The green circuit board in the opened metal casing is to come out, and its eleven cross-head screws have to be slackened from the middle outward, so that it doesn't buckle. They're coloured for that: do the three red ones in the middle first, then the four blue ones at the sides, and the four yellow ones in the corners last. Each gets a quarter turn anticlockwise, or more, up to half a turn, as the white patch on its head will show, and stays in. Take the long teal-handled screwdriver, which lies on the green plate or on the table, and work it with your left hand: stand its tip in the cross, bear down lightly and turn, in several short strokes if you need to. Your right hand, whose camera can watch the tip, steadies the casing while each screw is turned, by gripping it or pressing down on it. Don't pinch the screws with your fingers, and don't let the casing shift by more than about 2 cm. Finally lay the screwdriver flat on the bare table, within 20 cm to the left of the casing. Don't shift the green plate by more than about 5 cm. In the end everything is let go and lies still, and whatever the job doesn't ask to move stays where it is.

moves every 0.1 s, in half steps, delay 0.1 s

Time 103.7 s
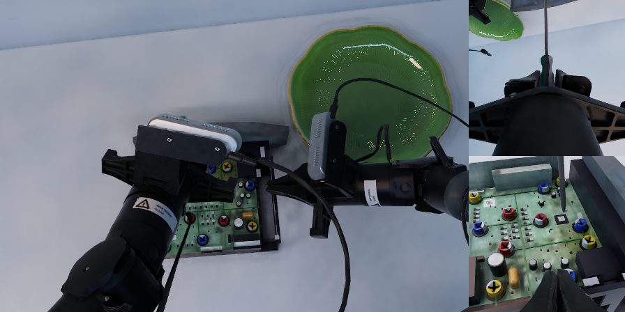C571 R515723317412547512513499599000 L490673321526558577405504530019

R503512492 L514488502507536509490
R503512492 L514486502507534507490
R503512492 L517482506509534507490
R501512492 L519478510509536507490
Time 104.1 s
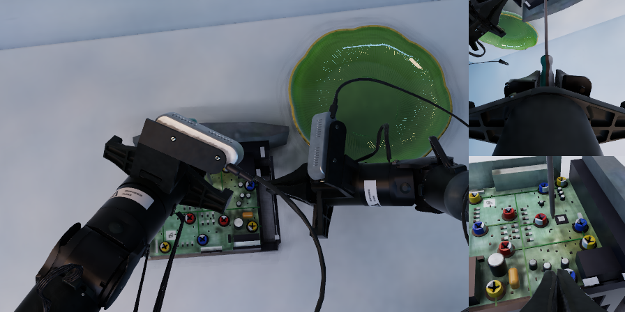C571 R515723317412547512513499599000 L493674320539560570412501548019

R501512492 L523482513509542511490
R503512492 L523490511504546513490
R503512492 L525494509504550515490
R503512492 L525496507504552515490
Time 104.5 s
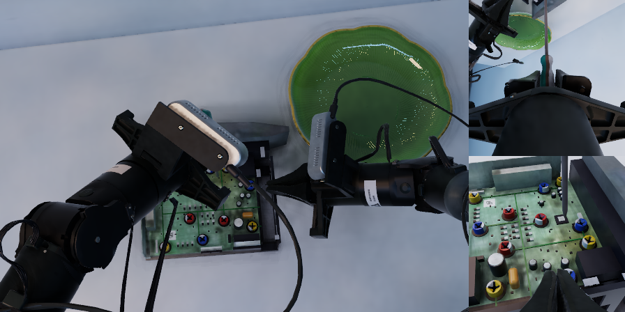C571 R515723317412547512513499599000 L497672322552561560426497567019

R503512492 L526498503504552513490
R503512492 L526498503504552513490
R503512492 L524500499506552513490
R503512492 L523502497506554513490
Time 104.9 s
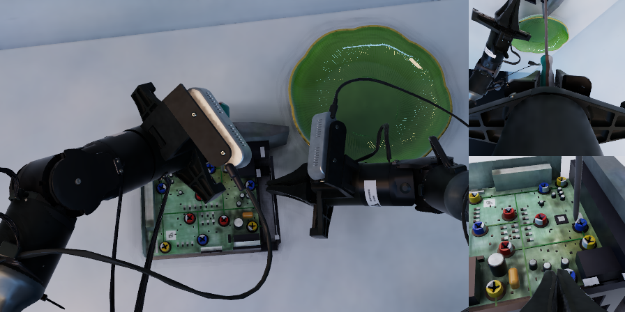C571 R515723317412547512513499599000 L502672323563564544448492585019

R503512492 L519506494506554513490
R503512492 L519510492506552513490
R503512492 L514514486509550511490
R503512492 L510514481509544511490
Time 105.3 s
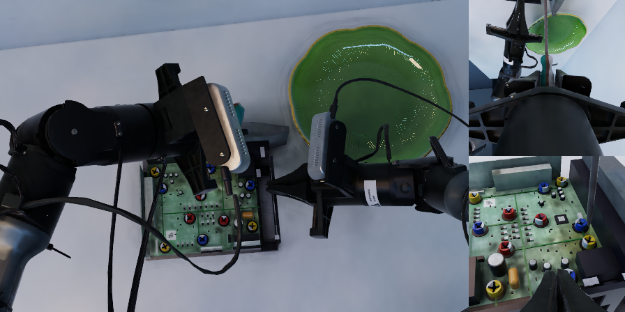C571 R514723317412547512513499599000 L505673322570567527475487596019

R503512492 L504510482507534509490
R503512492 L502510484505528507490
R503512492 L500512486505526507490
R503512492 L500514488503524506490
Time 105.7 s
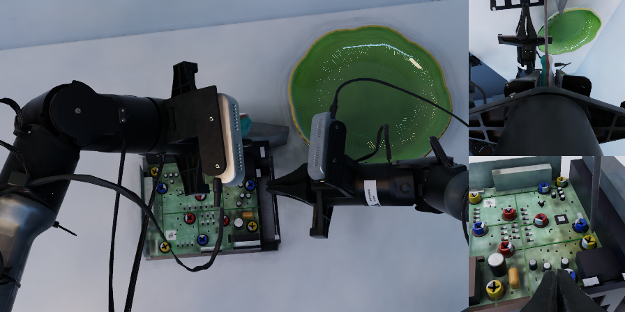C571 R514723317412547512513499599000 L506675320571568519490483598019

R503512492 L500512488503520506490
R503512492 L497510490501518506490
R503512492 L495506491501512504490
R503512492 L495504495501508504490
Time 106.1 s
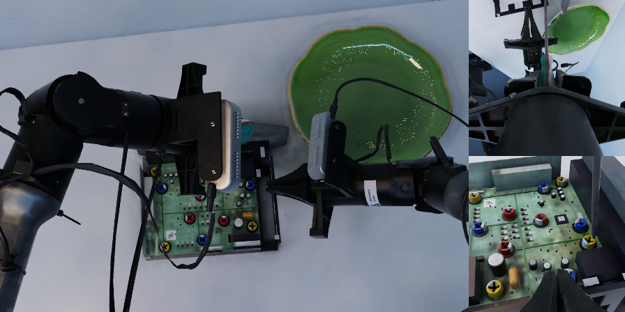C571 R514723317412547512513499599000 L507676319572569512501482598019

R503512492 L494504497
R503512492 L494504497
R503512492 L494504497
R503512492 L494504497
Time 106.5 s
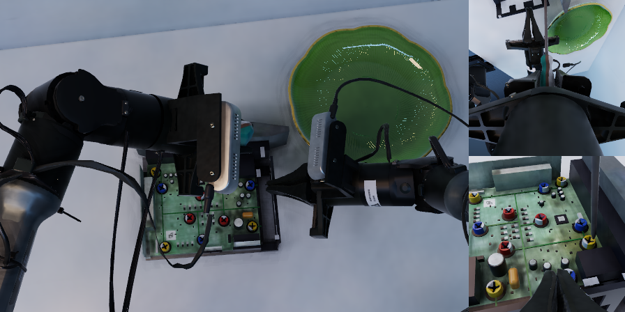C571 R514723317412547512513499599000 L507677319571569511503481598019

R503512492 L496502499
R503512492
R503512492
R503512492
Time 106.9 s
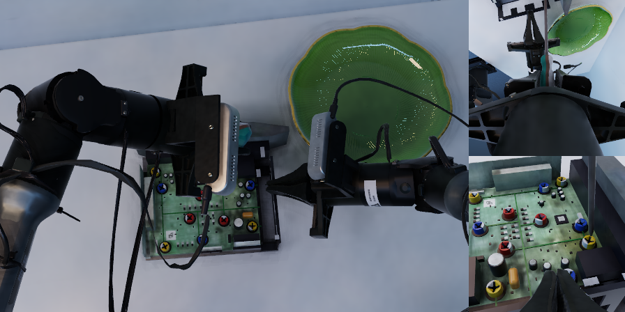C571 R514723317412547512513499599000 L506677319571570511504481598019

R503512492
R503512492
R503512492
R503512492
R503512492
R503512492 L500504500
R503512492 L500506500498500500490
R503512492 L500510502
R503512492 L501514504496498499490
R503512492 L501514504
R503512492 L501512504
R503512492 L502508502
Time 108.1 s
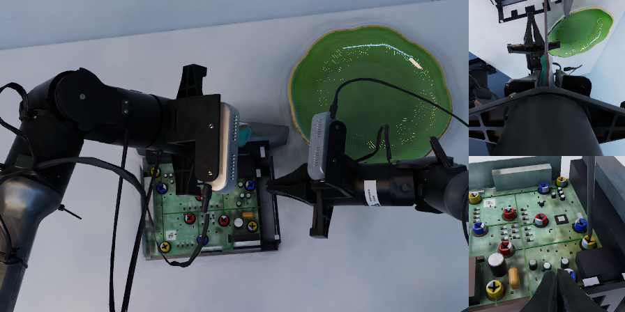C571 R514723317412547512513499599000 L506679319571570510504482598019

R503512492 L502506502
R503512492 L502504500
R503512492 L502504500
R503512492 L502504500
R503512492 L502504500
R503512492
R503512492
R503512492
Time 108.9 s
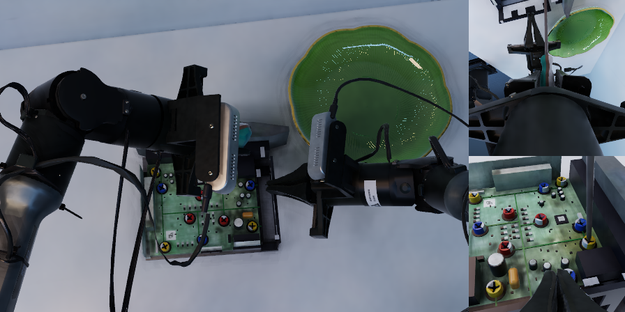C571 R514723317412547512513499599000 L506679319571570510504482598019

R503512492
R503512492
R503512492
R503512492
R503512492 L498506502498500502490
R503512492 L498510504496498501490
R503512492 L495512511494488499490
R501512492 L494510517492476497490
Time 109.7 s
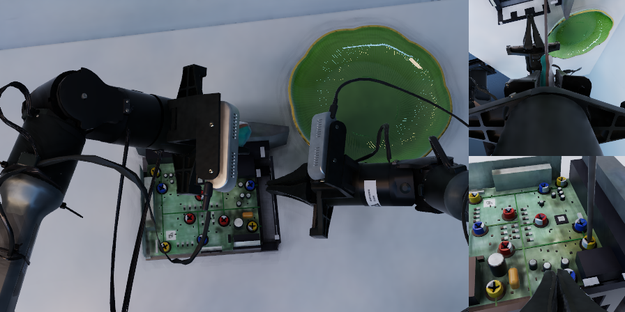C571 R514723317412547512513499599000 L506680320571570510503483599019

R503512492 L491510521491462495490
R503512492 L489512521489454493490
R503512492 L489512523489450493490
R503512492 L489512521491448495490
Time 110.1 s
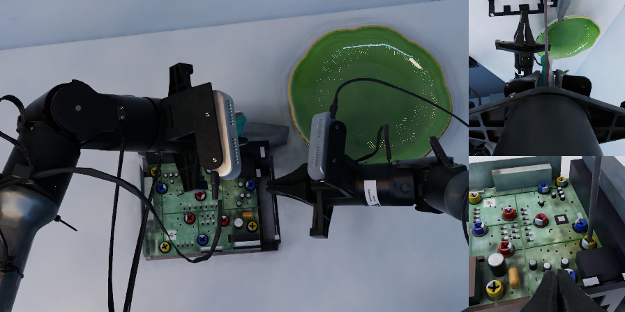C571 R514723317412547512513499599000 L505679324571567524479488597019

R503512492 L490512519491448495490
R503512492 L490514517493450495490
R503512492 L488514515493450495490
R503512492 L488514513492450497490
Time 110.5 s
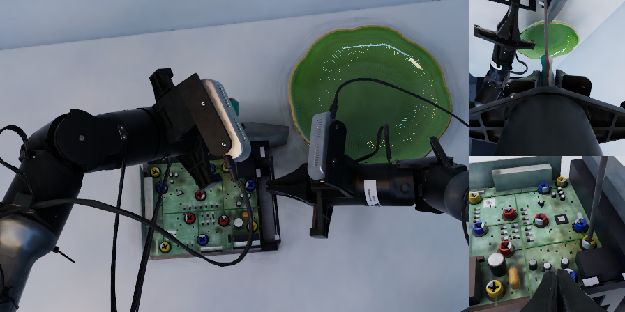C571 R514723317412547512513499599000 L503679327565565539454493589019

R503512492 L489514511492450497490
R503512492 L489512511492450497490
R501512492 L489514507494452497490
R503512492 L489514505494452497490
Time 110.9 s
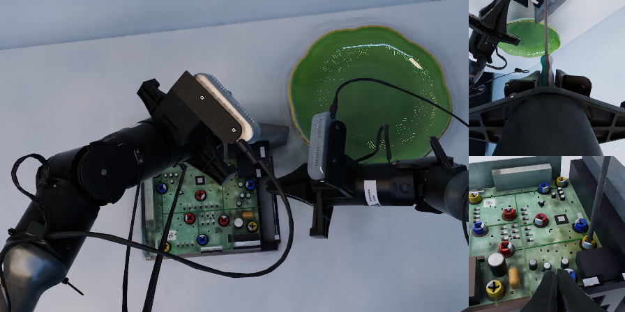C571 R514723317412547512513499599000 L501679330552564556428498569019

R503512492 L494514501496456499490
R501512492 L498512500498460500490
R503512492 L498514498498464502490
R503512492 L499514496498466502490
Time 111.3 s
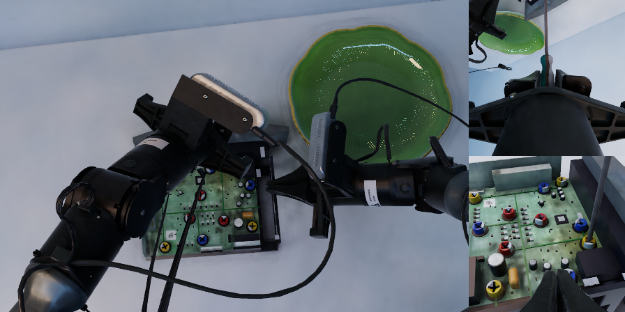C571 R514723317412547512513499599000 L500679331538564566413500550019

R503512492 L499514496498462502490
R503512492 L497514496496458501490
R503512492 L496514498496454501490
R503512492 L494514499496450501490
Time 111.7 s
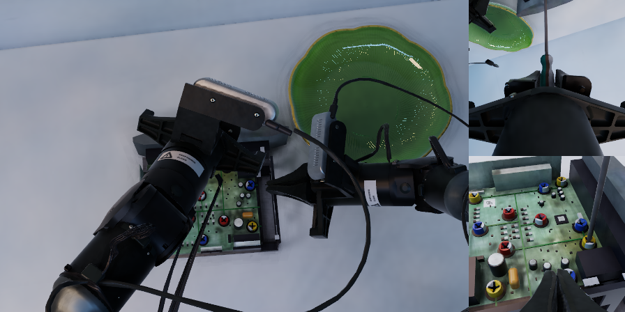C571 R514723317412547512513499599000 L499679331525564573406500533019

R503512492 L494514499496446501490
R503512492 L494514497496444501490
R501512492 L494514497496444501490
R503512492 L494514497498446500490
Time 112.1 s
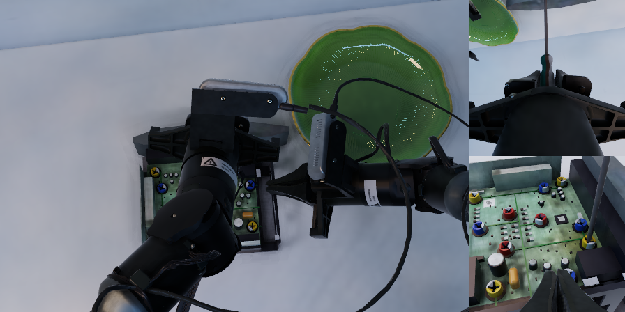C571 R514723317412547512513499599000 L498679331501565576400501501019

R503512492 L492508497498454500490
R503512492 L493504495498462500490
R503512492 L493492495500476498490
R503512492 L491480495504488499490
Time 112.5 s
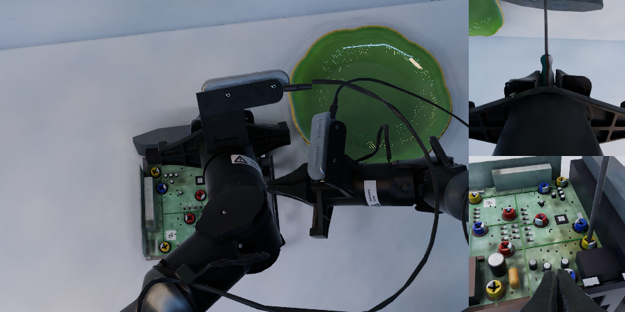C571 R514723317412547512513499599000 L496679331487565575402502481019

R503512492 L493468491506508497490
R503512492 L496458487508522499490
R503512492 L493452477512536500490
R503512492 L492452471514546502490
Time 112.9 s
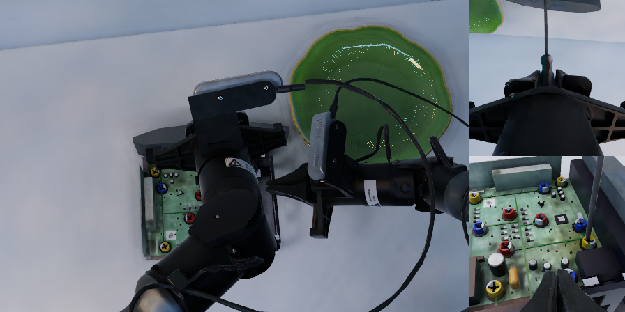C571 R514723317412547512513499599000 L495677328492565575401504485019

R503512492 L498458469514552502490
R503512492 L500464472516554502490
R503512492 L508470473516556502490
R503512492 L511472473514556502490
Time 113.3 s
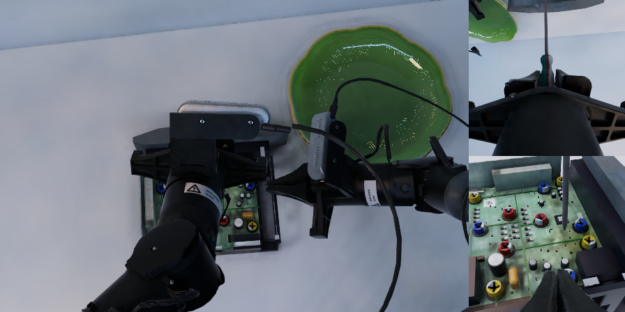C571 R514723317412547512513499599000 L494675323510563577401504509019

R503512492 L517472476514556504490
R503512492 L519470476514554504490
R503512492 L521470480514548504490
R503512492 L518470482512544504490
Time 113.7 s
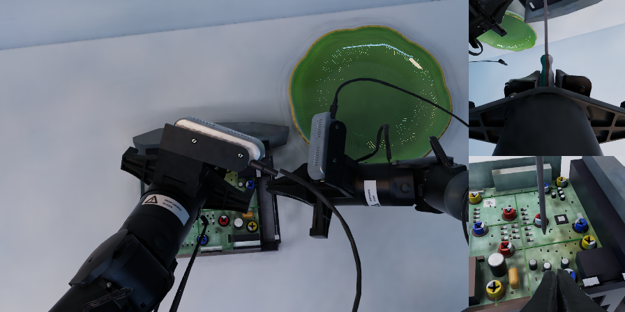C571 R514723317412547512513499599000 L497675318533563570409502540019

R503512492 L520470484512544504490
R503512492 L520472484512544504490
R503512492 L523472481513546506490
R503512492 L525474477513548508490
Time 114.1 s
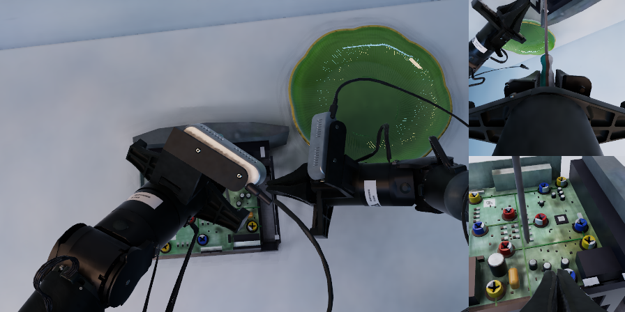C571 R514723317412547512513499599000 L500675315546563562419501559019

R503512492 L528476473513552510490
R503512492 L530472472513554510490
R503512492 L532474474513554508490
R503512492 L532480474513552508490
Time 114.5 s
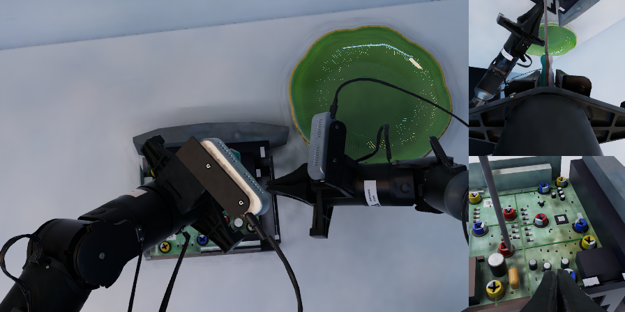C571 R514723317412547512513499599000 L505673309561564547441497581019

R503512492 L530484474511552507490
R503512492 L528484471511552507490
R503512492 L526486469513554508490
R503512492 L524488469513554508490
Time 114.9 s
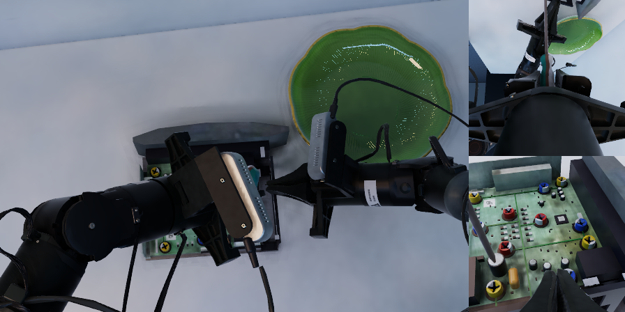C571 R514723317412547512513499599000 L509673304569565532463493593019

R503512492 L522494469513554508490
R503512492 L520496468513550508490
R503512492 L513494477511536505490
R503512492 L508496481512534504490
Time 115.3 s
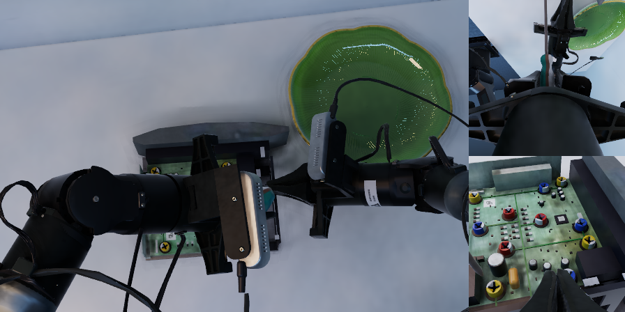C571 R514723317412547512513499599000 L513675298573567513493488599019

R503512492 L506496485512532504490
R503512492 L504498484512532504490
R503512492 L504500486510532503490
R503512492 L502502488510530503490
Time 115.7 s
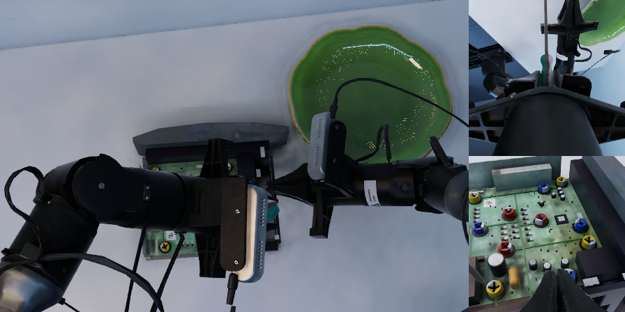C571 R514723317412547512513499599000 L514676295573568504508485598019

R503512492 L501500492510526503490
R503512492 L499500494510522503490
R503512492 L499498496508518503490
R503512492 L496496498508512503490
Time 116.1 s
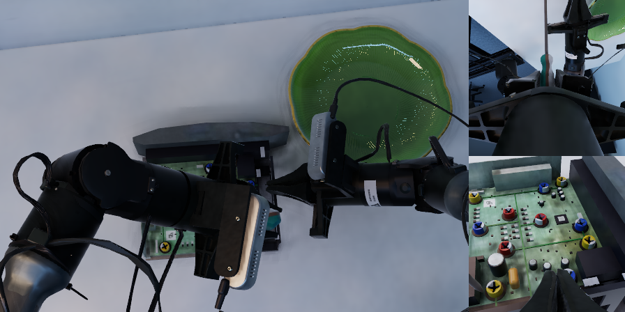C571 R514723317412547512513499599000 L514677294573569498519483597019

R503512492 L496496499506508503490
R503512492 L496494501506504503490
R503512492 L498494502506504503490
R503512492 L498492504506504503490
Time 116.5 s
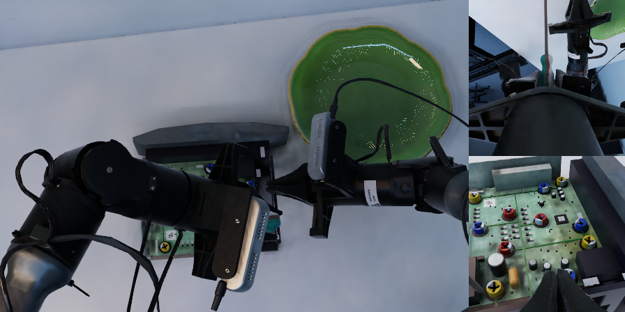C571 R514723317412547512513499599000 L514678293572569496522483596019

R503512492 L498492504506504501490
R503512492 L498494502
R503512492
R503512492
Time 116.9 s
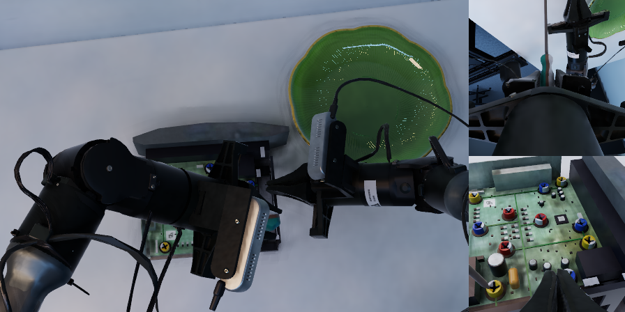C571 R514723317412547512513499599000 L514677294572570496523481595019

R503512492
R503512492
R503512492
R503512492
R503512492
R503512492 L498500502498498500490
R503512492 L496502501
R503512492 L496502503
R503512492 L498506504498498502490
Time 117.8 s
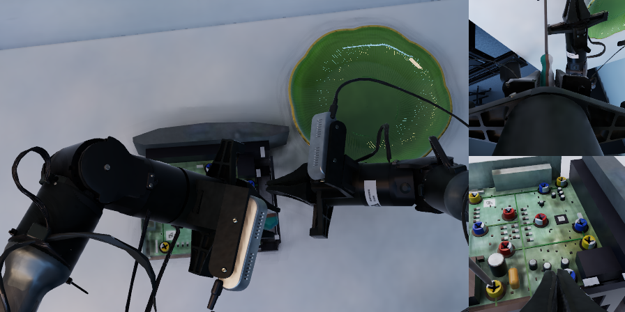C571 R514723317412547512513499599000 L513677294572570497523480595019

R503512492 L499512504
R503512492 L501514504496498501490
R503512492 L503514506
R503512492 L503512504
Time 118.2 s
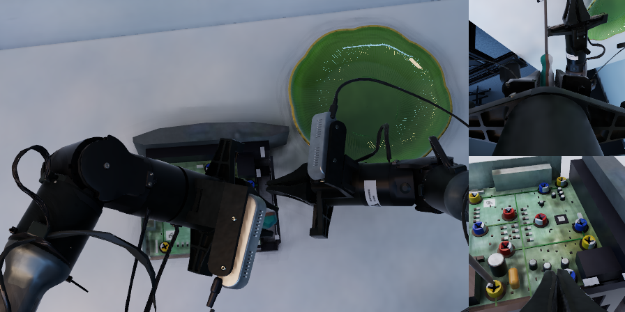C571 R514723317412547512513499599000 L513678294571570496523482596019

R503512492 L501508504
R501512492 L501504504
R503512492 L502504502
R503512492 L502504502
R503512492 L502504502
R503512492 L501504504
R503512492 L502504502
R503512492
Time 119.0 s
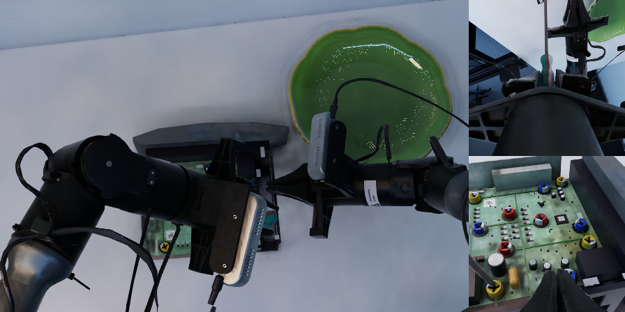C571 R514723317412547512513499599000 L513679295571570496523482596019

R503512492
R503512492
R503512492
R503512492
R503512492 L500506502496500501490
R503512492 L499510506
R503512492 L498512512494488501490
R503512492 L496510516492478499490
R503512492 L495510520490464497490
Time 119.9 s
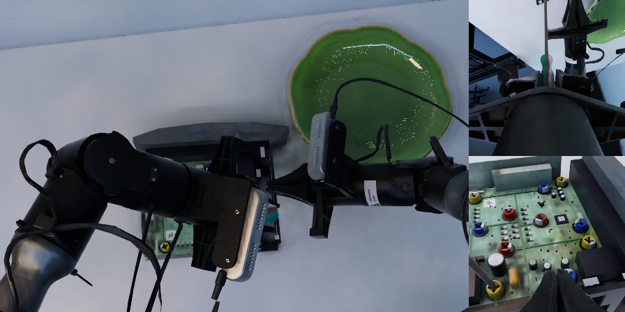C571 R514723317412547512513499599000 L513680297572570498519484597019

R503512492 L494512517491456495490
R503512492 L494512517491450495490
R503512492 L494512517491450495490
R503512492 L494512515492450497490
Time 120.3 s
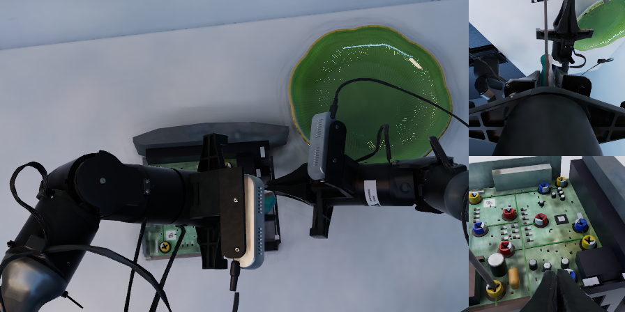C571 R514723317412547512513499599000 L513679300573567514492488599019

R503512492 L494514515492450497490
R503512492 L492512513492450497490
R503512492 L492512513492450497490
R503512492 L493512511494450497490
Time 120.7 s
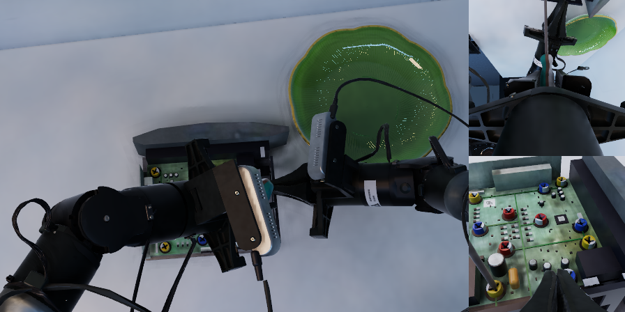C571 R514723317412547512513499599000 L512679303570565530467492594019

R503512492 L491512509494452497490
R503512492 L491512509494452497490
R503512492 L491512509494452497490
R503512492 L491512507494454497490
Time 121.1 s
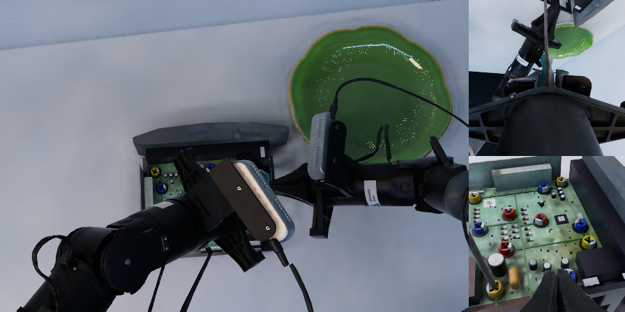C571 R514723317412547512513499599000 L511679306561565546442496581019

R503512492 L491512505494458497490
R503512492 L492514503494462497490
R503512492 L490514501494464499490
R503512492 L490514501494462499490
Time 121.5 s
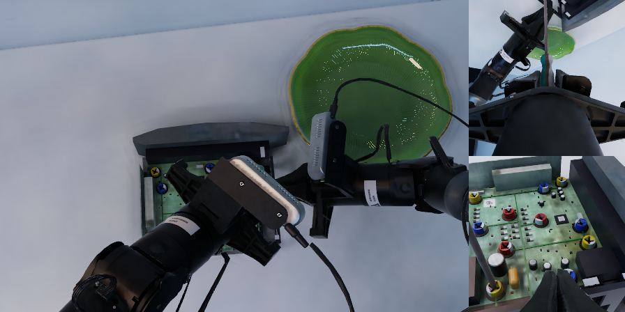C571 R514723317412547512513499599000 L509679308548565560422500563019

R503512492 L488514500494460499490
R503512492 L486516500492454497490
R503512492 L484516502492452497490
R503512492 L483514504492448497490
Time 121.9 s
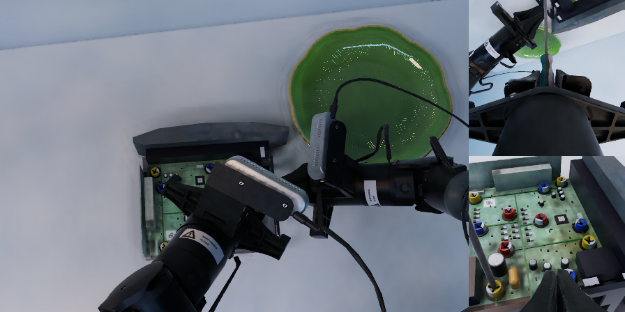C571 R514723317412547512513499599000 L507679309534565568410503543019

R503512492 L481514504492448497490
R503512492 L482514502492448497490
R503512492 L482514502492448497490
R503512492 L482514500492448497490
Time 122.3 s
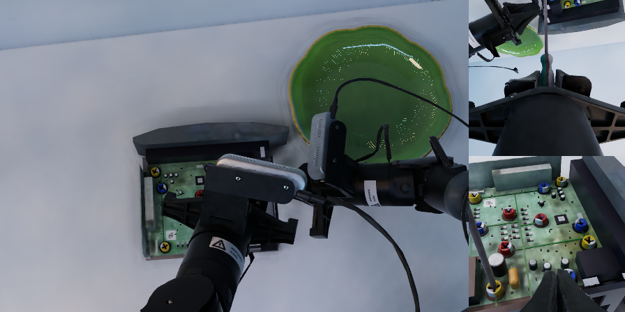C571 R514723317412547512513499599000 L505679310518566573402507519019

R503512492 L482514498492448497490
R503512492 L482516496492448497490
R503512492 L482516496492450497490
R503512492 L482516496491450495490
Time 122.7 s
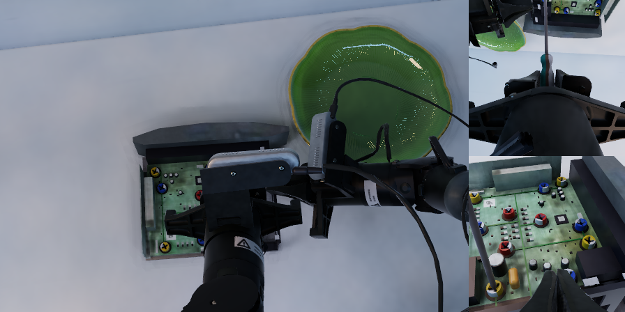C571 R514723317412547512513499599000 L501679310499568573401510489019

R503512492 L480514495491450495490
R503512492 L480508495493460495490
R503512492 L482502496495468495490
R503512492 L485492494499482496490
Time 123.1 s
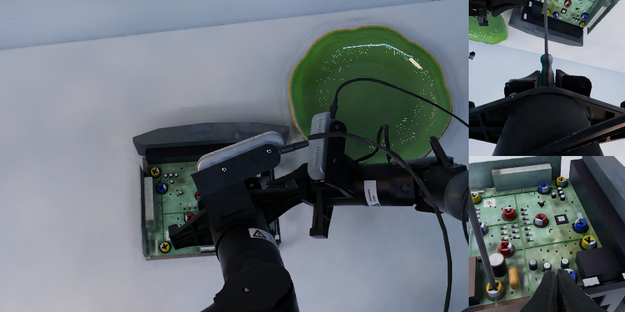C571 R514723317412547512513499599000 L498680310484571569407513464019

R503512492 L485480494502492496490
R503512492 L494470497504508499490
R503512492 L500460498506520501490
R503512492 L504452502507534505490
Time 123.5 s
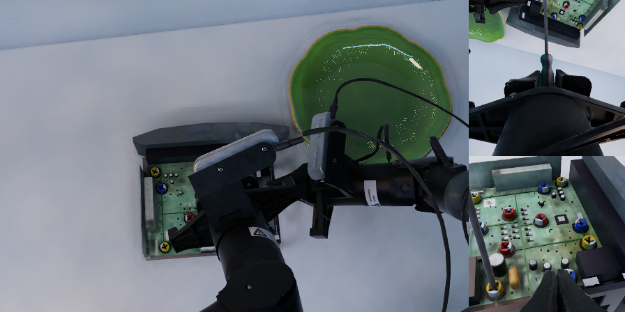C571 R514723317412547512513499599000 L497679310483571568409514462019

R503512492 L505446505511546509490
R503512492 L503458508510552513490
R503512492 L499468510510552513490
R503512492 L493476509510552513490
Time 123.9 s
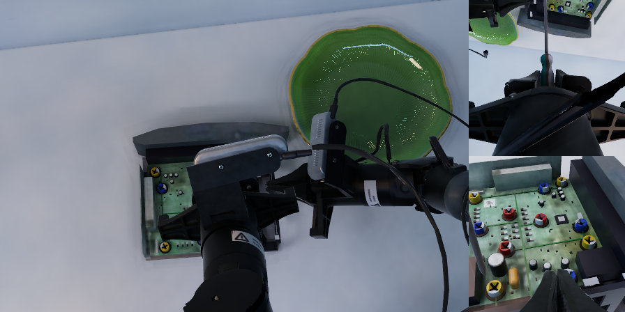C571 R514723317412547512513499599000 L498674310498569572401511487019

R503512492 L491480507511554511490
R503512492 L488480502513554512490
R503512492 L486480498513554510490
R503512492 L483480494513554510490
